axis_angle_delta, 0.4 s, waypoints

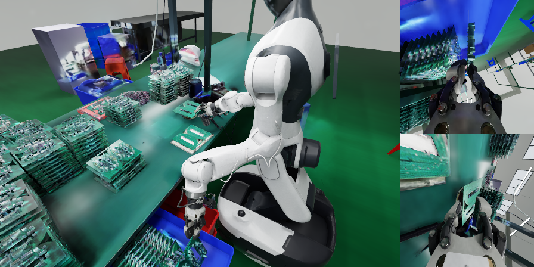R 403 22 87, 85 15 -51, 50 8 86, 33. L 65 600 -32, -27 53 -80, -94 2 33, 4. Camera -118 861 703, 40 -67 -62, -86 -51 0

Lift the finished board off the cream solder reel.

right position: 0.1 0.5 -0.2; rotation: -0.51 -0.64 0.57 0.9; gripper: 3.2
left position: 0.3 0.4 -0.3; rotation: 0.47 0.88 0.07 1.6; gripper: 0.0
